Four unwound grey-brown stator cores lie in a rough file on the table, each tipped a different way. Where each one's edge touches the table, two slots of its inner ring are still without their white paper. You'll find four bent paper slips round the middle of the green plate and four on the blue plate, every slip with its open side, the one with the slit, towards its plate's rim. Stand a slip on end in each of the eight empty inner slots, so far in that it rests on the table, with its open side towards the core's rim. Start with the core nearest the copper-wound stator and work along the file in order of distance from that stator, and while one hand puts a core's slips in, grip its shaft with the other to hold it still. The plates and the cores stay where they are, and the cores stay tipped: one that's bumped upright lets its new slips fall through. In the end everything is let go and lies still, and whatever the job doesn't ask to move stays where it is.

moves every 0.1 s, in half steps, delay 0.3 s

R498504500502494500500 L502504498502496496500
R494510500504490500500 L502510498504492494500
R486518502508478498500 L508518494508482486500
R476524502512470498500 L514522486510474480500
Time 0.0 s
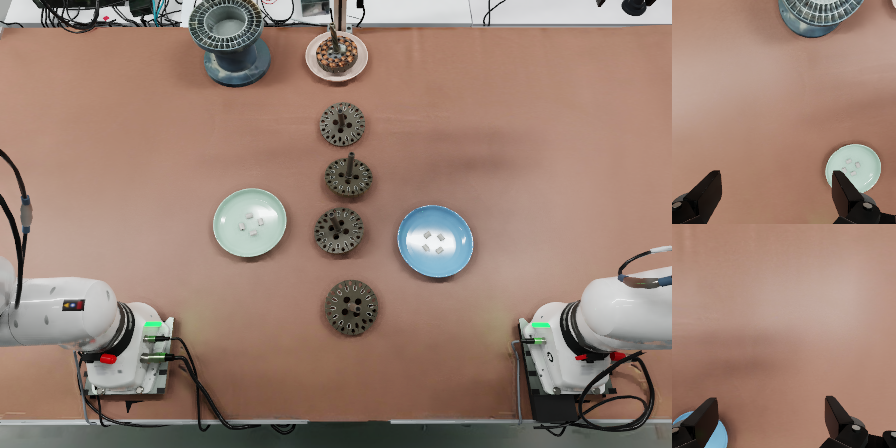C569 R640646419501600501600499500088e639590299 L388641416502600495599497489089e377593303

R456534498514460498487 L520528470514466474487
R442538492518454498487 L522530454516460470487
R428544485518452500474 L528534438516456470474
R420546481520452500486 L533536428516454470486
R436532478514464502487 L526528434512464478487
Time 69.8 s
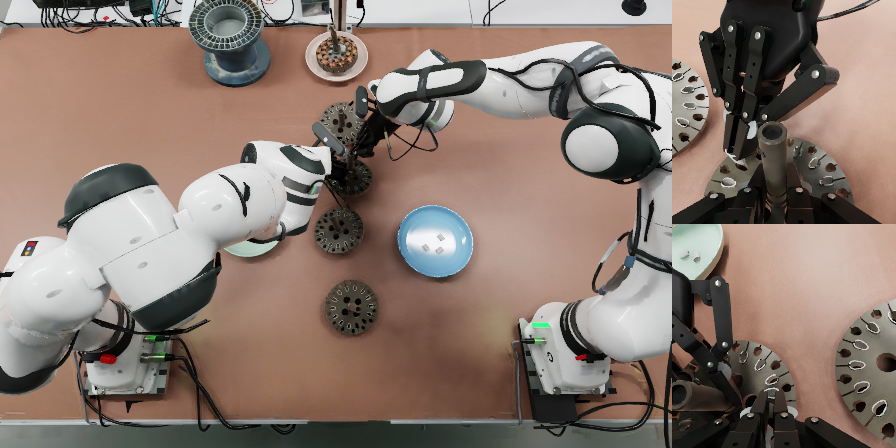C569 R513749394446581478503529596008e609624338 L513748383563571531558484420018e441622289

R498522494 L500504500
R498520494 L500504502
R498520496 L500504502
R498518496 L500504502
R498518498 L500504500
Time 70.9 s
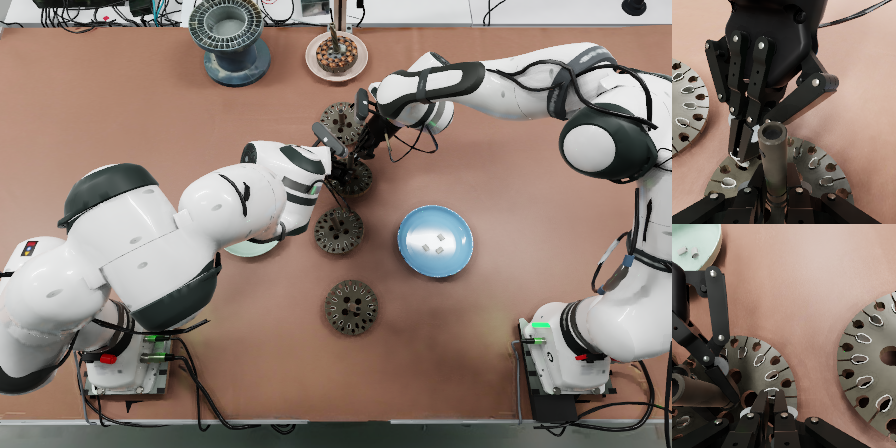C569 R514752394446581477504530595008e609625338 L513748383563571531558484420018e441622289

R494500504 L500504500
R494500502 L500504500
R494502502 L500504500
R494502502 L500504500
R496504502 L500504500
R496506502 L500504500
R496508502 L500504500
R496508502 L500504500
R496508502 L500504500
R496508502 L500504500
R496508502 L500504500
R496508502 L500504500
R498508502 L500504500
R498506500 L500504500
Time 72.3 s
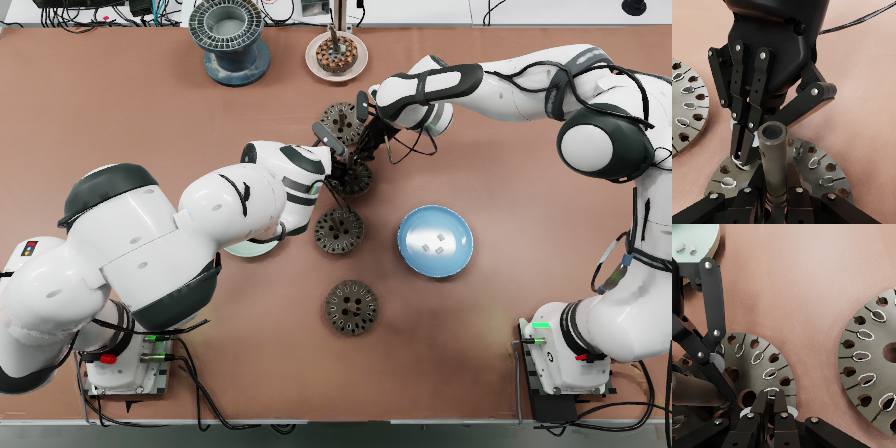C569 R513753393446581477504530595008e609626339 L513748383563571531558484420018e441622289

R500504498 L500504500
L500504502
L500504502
L500504502
R500500498500498500514 L500504502
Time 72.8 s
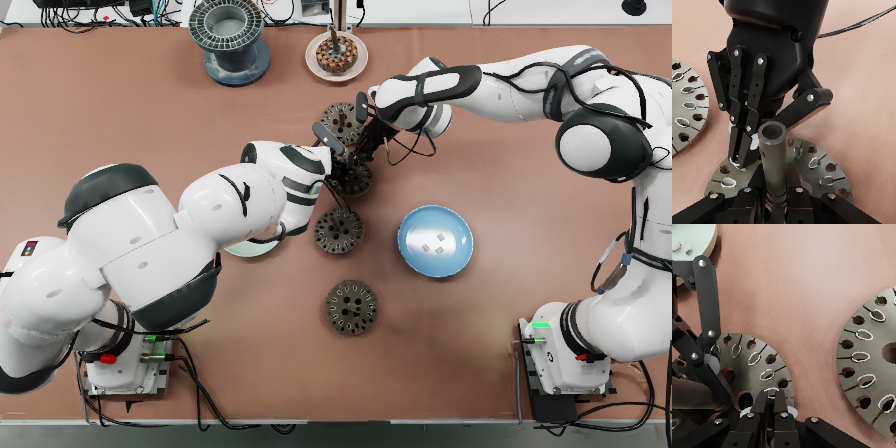C569 R513754394446581478504529596008e609626339 L513748383563571531558484420018e441622289

R500500498500498500512 L500504502
R500500498500498500512 L500504502
L500504502
L500504502
L500504502
L500504502
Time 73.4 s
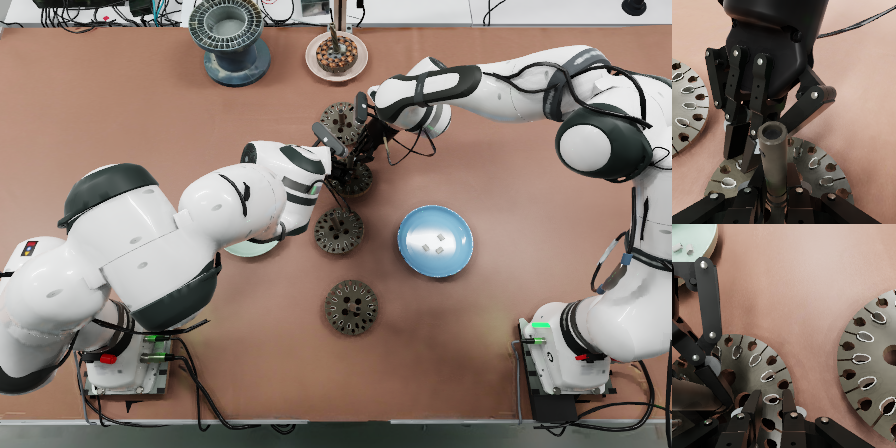C569 R513754394446581478504529596020e609626339 L513748383563571531558484420018e441622289

L500504502
L500504502
L500504502
L500504502
L500504502
L500504502
L500504502
L500504502
L500504502
L500504502
L500504502
L500504502
R504488504 L500504502
R506476510 L500504502
R508462514 L500504502
R508450520 L500504502
R508434530 L500504502
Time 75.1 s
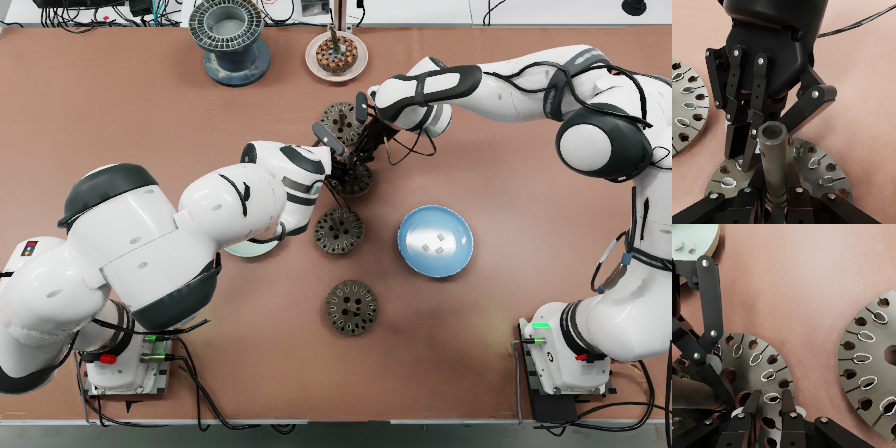C569 R513754393446581477503529596019e609626339 L513748383563571531558484420018e441622289

R510422536 L500504502
R524408542 L500504502
R536398546 L500504502
R558392536502510486512 L500504502
R576388523502516476512 L500504502
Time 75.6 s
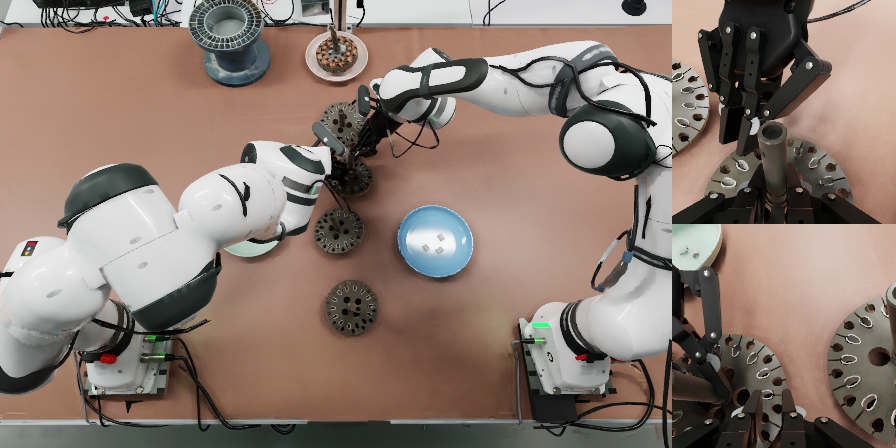C569 R515750397446580476501530596019e611625339 L513748383563571531558484420018e441622289

R584396497502522462511 L500504502
R586402469504526456500 L500504502
R584414443504526450500 L500504502
R583422427504526450500 L500504502
R560438438504522464500 L500504502
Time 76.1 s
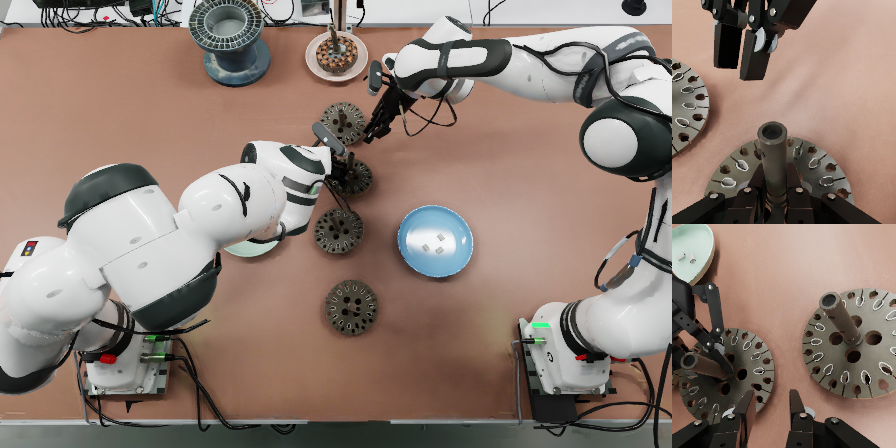C569 R525737404453585478509530595031e614618335 L513748383563571531558484420018e441622289

R562444438502522466500 L500504502
R568448436500524464500 L500504502
R558456448500520470500 L500504502
R556454440500522470500 L500504502
R558452432500522468500 L500504502
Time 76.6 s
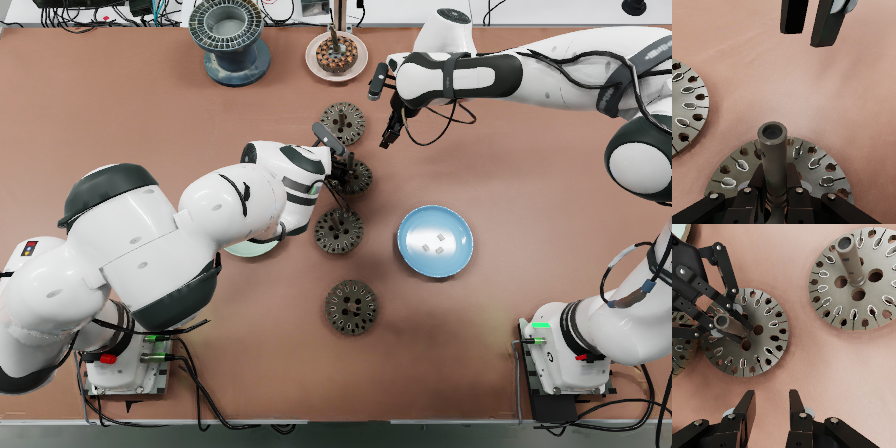C569 R536730394475595481527525593031e613607323 L513748383563571531558484420018e441622289

R550454440500520472500 L500504502
R550454432500520470500 L500504502
R555456426498522468500 L500504502
R546460436500520474500 L500504502
R548464430498522472500 L500504502
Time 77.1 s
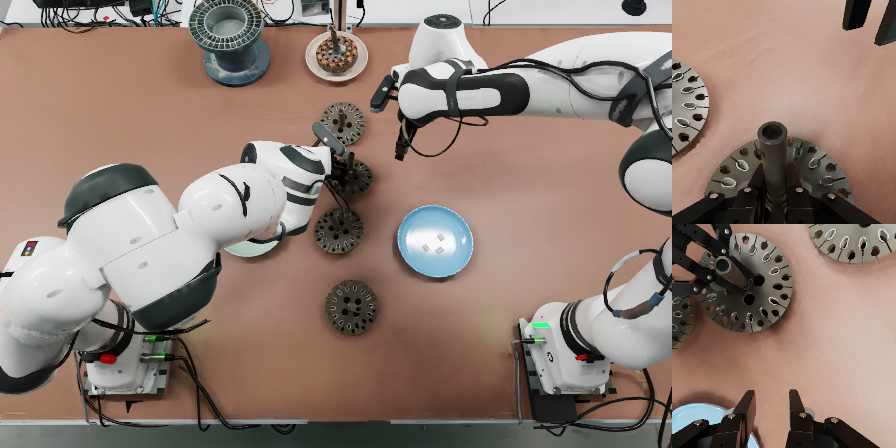C569 R546728384494598479541521589031e613602317 L513748383563571531558484420018e441622289

R553466424496522470500 L500504502
R544468436496520474500 L500504502
R542472432496520474500 L500504502
R545476426494522472500 L500504502
R538476436496520476500 L500504502
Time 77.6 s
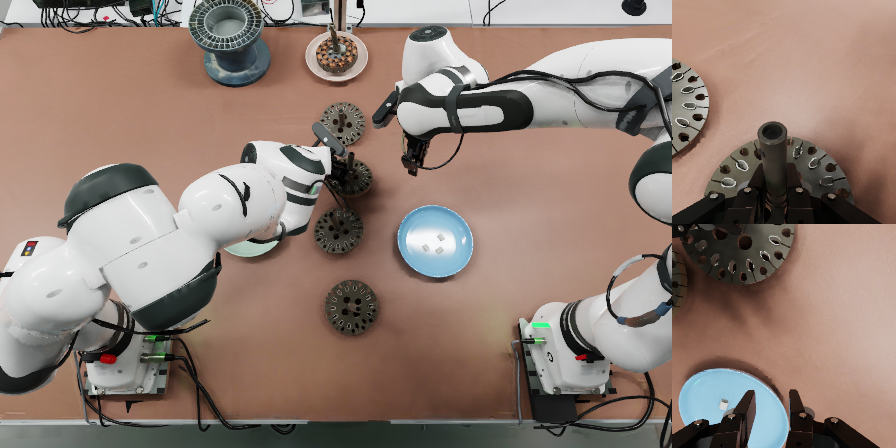C569 R555727372512596473553517583031e613600313 L513748383563571531558484420018e441622289

R540480432494520474500 L500504502
R543486426492520470500 L500504502
R532486440494518476500 L500504502
R530496438492520474500 L500504502
R532508434488522470500 L500504502
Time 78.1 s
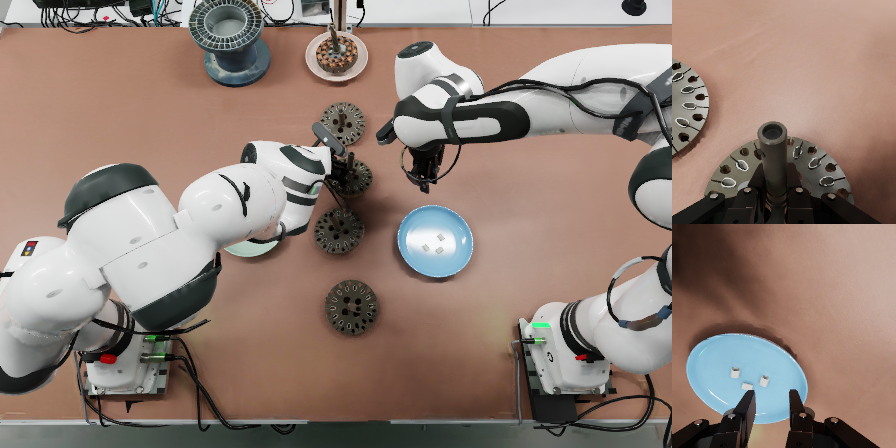C569 R562728360526590464564512576031e612600312 L513748383563571531558484420018e441622289

R522508448490518476500 L500504502
R520520448488518476500 L500504502
R518524448486520474500 L500504502
R510516458488518480500 L500504502
R502518464488518482500 L500504502
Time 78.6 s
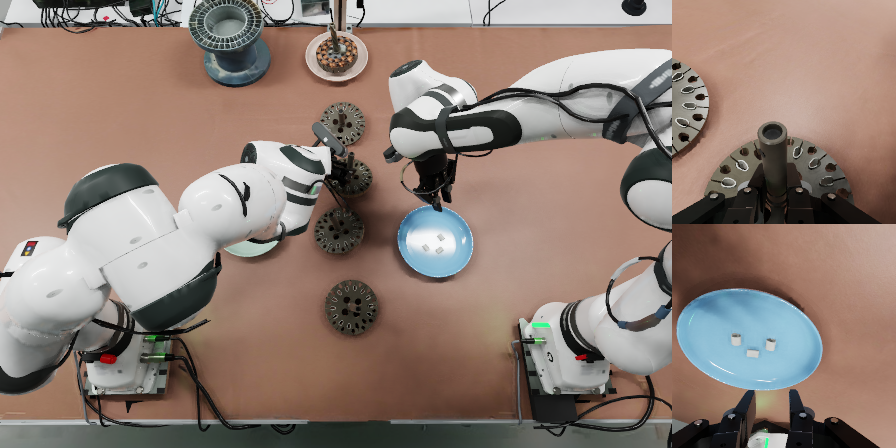C569 R570730348537580453572507569031e610601313 L513748383563571531558484420018e441622289

R494518470488518484500 L500504502
R488512474490518486500 L500504502
R482514478490518488500 L500504502
R478512482492518490500 L500504502
R476510486494516492500 L500504502
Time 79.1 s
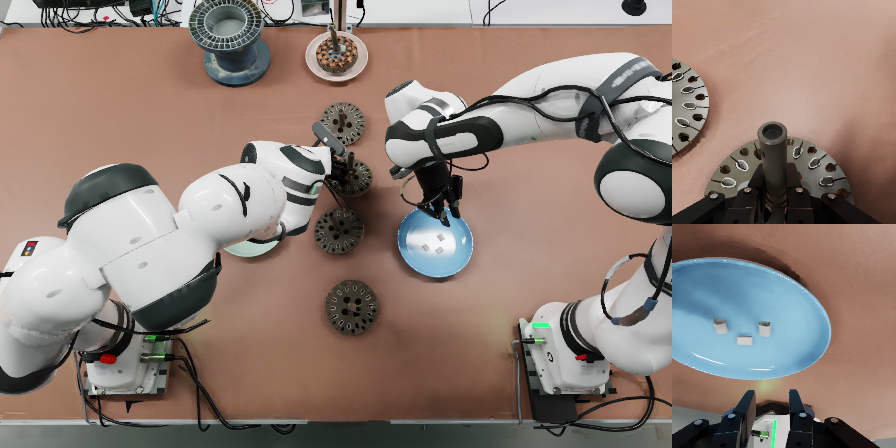C569 R576736341545569444577502564031e606606318 L513748383563571531558484420018e441622289

R474506488496514494500 L500504502
R474504492498512498500 L500504502
R472502492500512500500 L500504502
R472502494500510502500 L500504502
R472502496502510502500 L500504502
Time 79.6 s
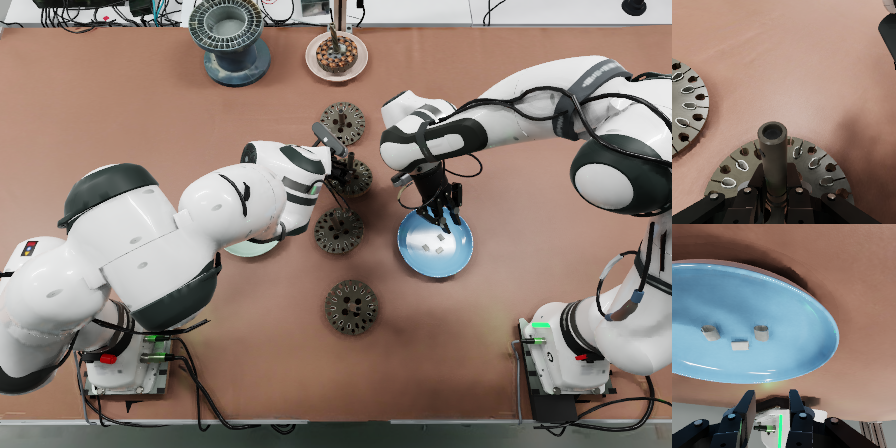C569 R578741338547563438580500561031e603612322 L513748383563571531558484420018e441622289

R472498496502510502500 L500504502
R472494498504510502500 L500504502
R472492498504510502500 L500504502
R472490498504510504500 L500504502
R472490498504510504500 L500504502
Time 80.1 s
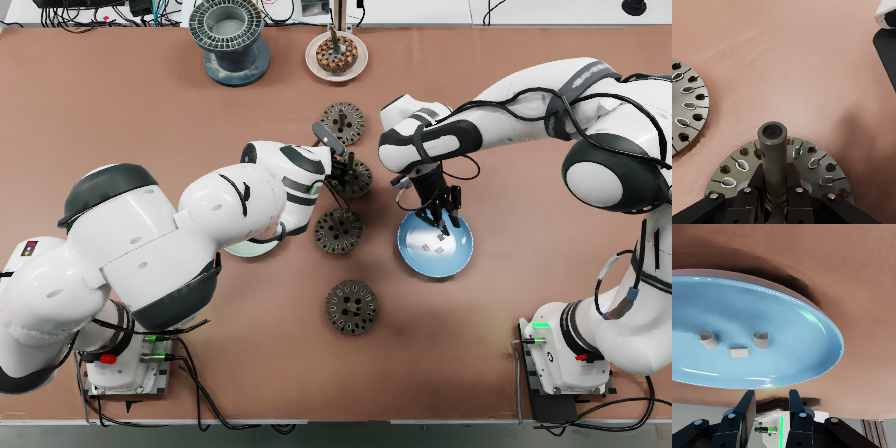C569 R578744338548561437580500560031e602614324 L513748383563571531558484420018e441622289

R472490498504510504500 L500504502
R476490500504508502500 L500504502
R484490500504504502500 L500504502
R492492498 L500504502
R500492498 L500504502
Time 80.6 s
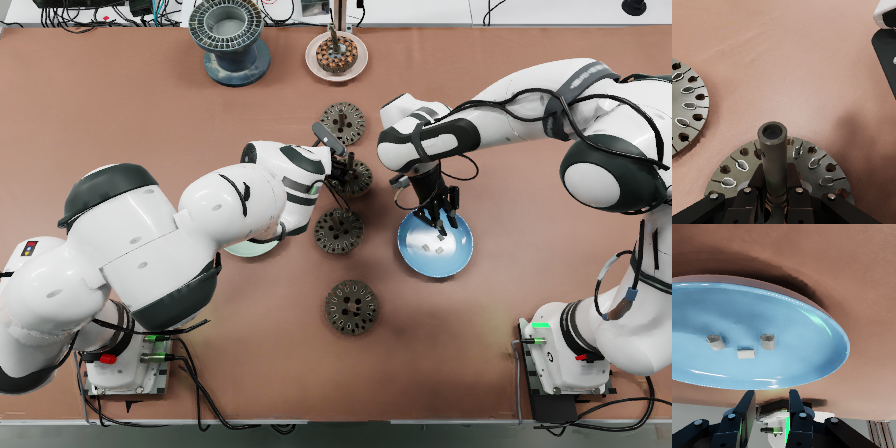C569 R576744337545561436582500558031e601614324 L513748383563571531558484420018e441622289

R504494498 L500504502
R506494498 L500504502
R506496498 L500504502
R506496496 L500504502
R506498494 L500504502
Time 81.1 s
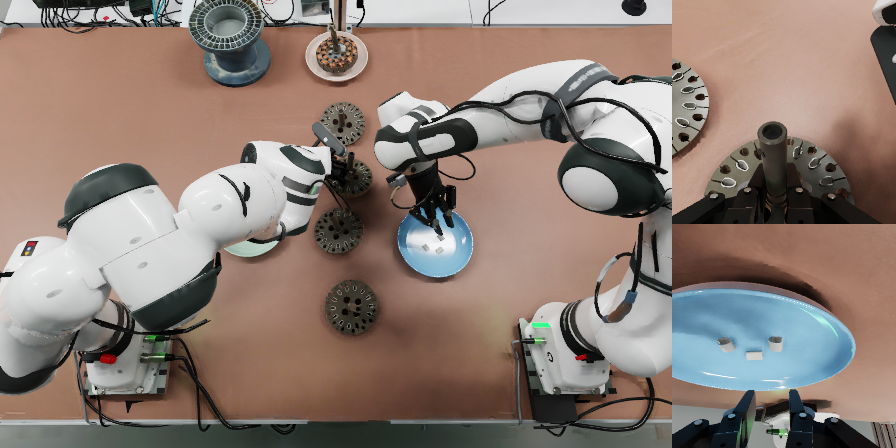C569 R573743338544563436582500557031e601614323 L513748383563571531558484420018e441622289

R506500494 L500504502
R504500496 L500504502
L500504502
L500504502
L500504502
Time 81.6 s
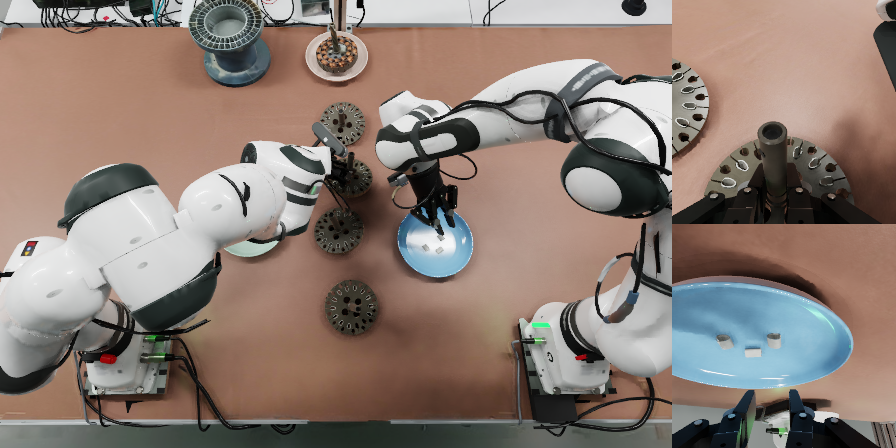C569 R574742337544563436582500557031e601613322 L513748383563571531558484420018e441622289

L500504502
R498518502 L500504502
R498534504 L500504502
R500550504 L500504502
R500558502 L500504502
R500558502 L500504502
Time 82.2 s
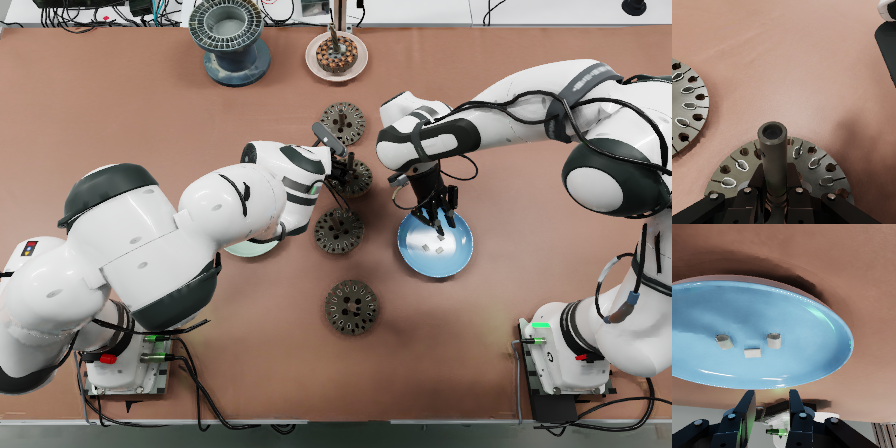C569 R574743337544563436582500557031e601613322 L513748383563571531558484420018e441622289

R500554504 L500504502
R498548504 L500504502
R498542508 L500504502
R496538508 L500504502
R496536510 L500504502
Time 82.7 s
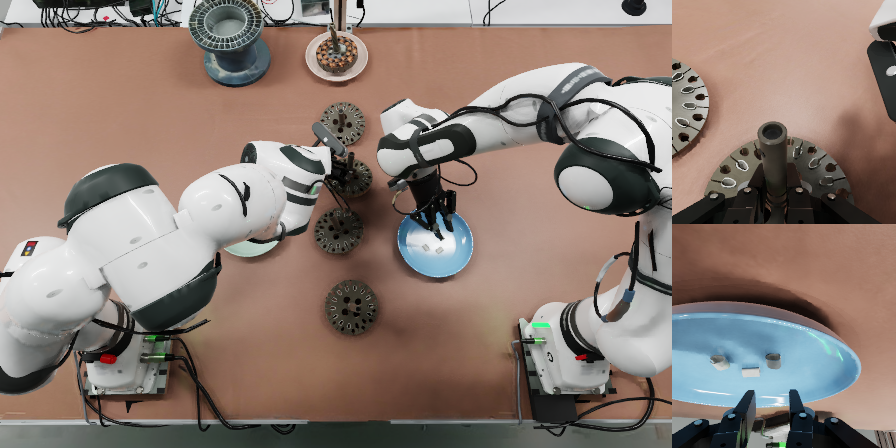C569 R575749337543564437583500556031e600615324 L513748383563571531558484420018e441622289

R494532510496498498493 L500504502
R494528512496498498493 L500504502
R494526512496498498494 L500504502
R494524512 L500504502
R494524512 L500504502
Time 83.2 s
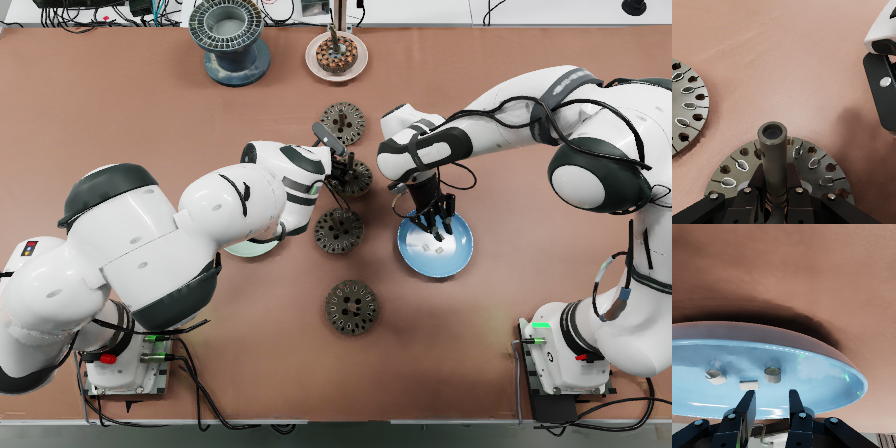C569 R575753336543564436583500556028e599617325 L513748383563571531558484420018e441622289

R494522512 L500504502
R494522514 L500504502
R494522514 L500504502
R494524514 L500504502
R494522512 L500504502
R498518508 L500504502
R500510506 L500504502
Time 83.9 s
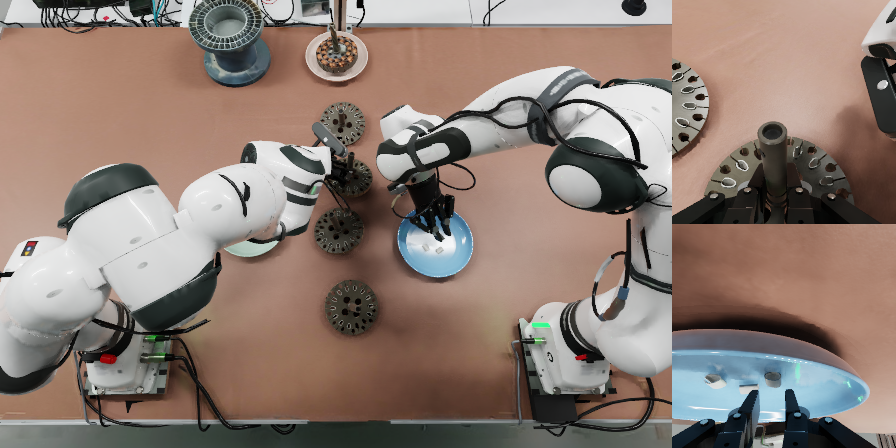C569 R575754337543564436583500556025e599618326 L513748383563571531558484420018e441622289

R500504506 L500504502
R500502506 L500504502
R500500506 L500504502
R502500504 L500504502
R504500502 L500504502
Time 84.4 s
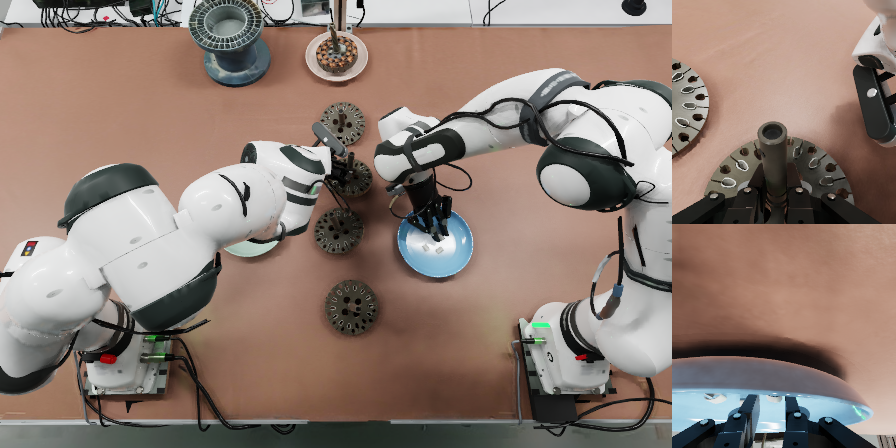C569 R574757337543563436583500556025e597620327 L513748383563571531558484420018e441622289

R504500502 L500504502
R504500502 L500504502
L500504502
L500504502
L500504502
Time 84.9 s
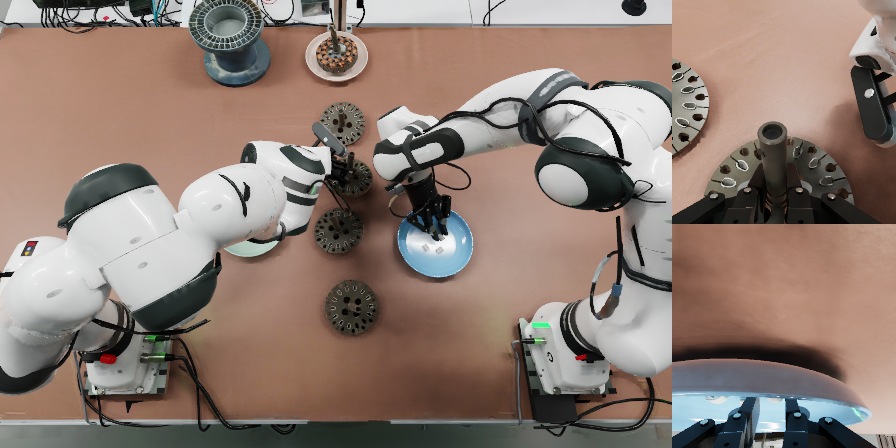C569 R574757338544563435583500556025e597621328 L513748383563571531558484420018e441622289

L500504502
L500504502
R500500498500500500475 L500504502
R500500500500500500475 L500504502
R500500500500500500476 L500504502
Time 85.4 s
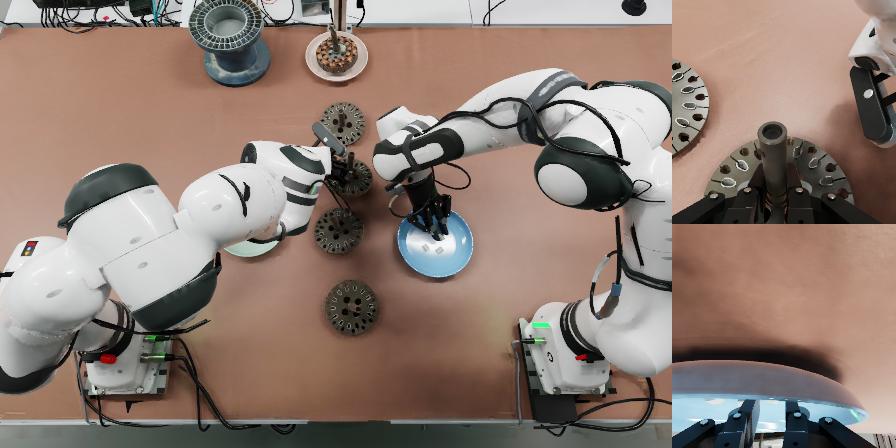C569 R574757338545562436582500557025e597621328 L513748383563571531558484420018e441622289

R500500500500500500492 L500504502
R500500500500500500492 L500504502
R500500500500500500492 L500504502
L500504502
L500504502
L500504502
L500504502
R500480500 L500504502
R500460500 L500504502
R498436504504500508492 L500504502
R494416508508500514492 L500504502
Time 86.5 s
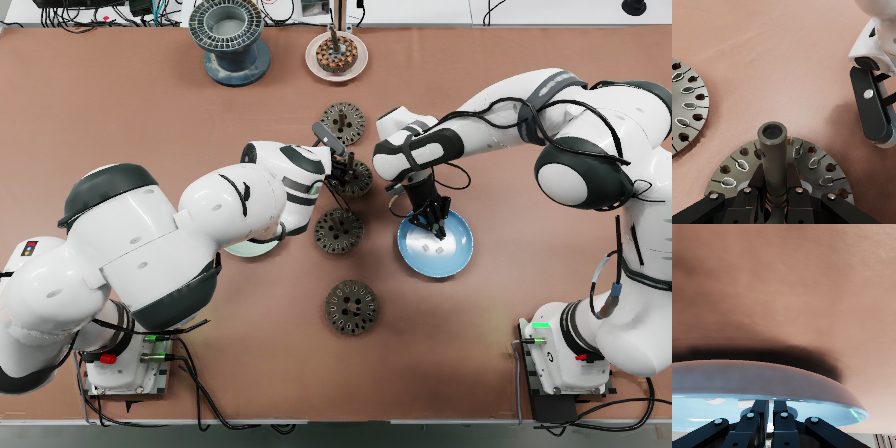C569 R574757338545562436582500557008e597621328 L513748383563571531558484420018e441622289

R482412524516500528492 L500504502
R476414534522500540492 L500504502
R466430544526498546492 L500504502
R458444548526500550492 L500504502
R464462530518502540492 L500504502
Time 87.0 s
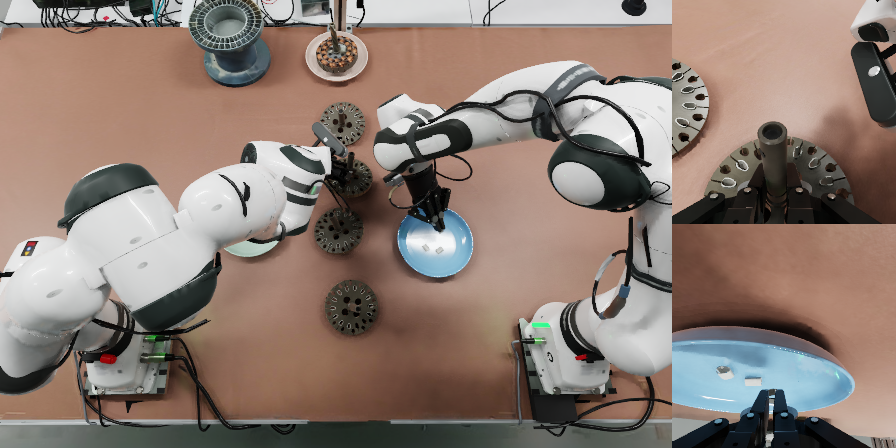C569 R571748342541567438581504558008e600616325 L513748383563571531558484420018e441622289

R458474532516502538492 L500504502
R450482538518502538492 L500504502
R450486538516502536492 L500504502
R444482542518502536492 L500504502
R442478548518502538492 L500504502
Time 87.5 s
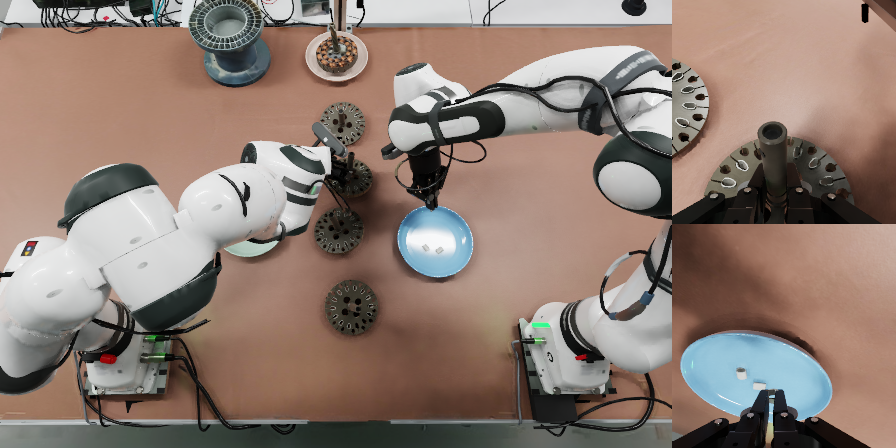C569 R564740354525583449577515562008e608607320 L513748383563571531558484420018e441622289

R442476548518502538492 L500504502
R438476552518502538492 L500504502
R436478558520500538492 L500504502
R438480556518500536492 L500504502
R434482558520500536492 L500504502
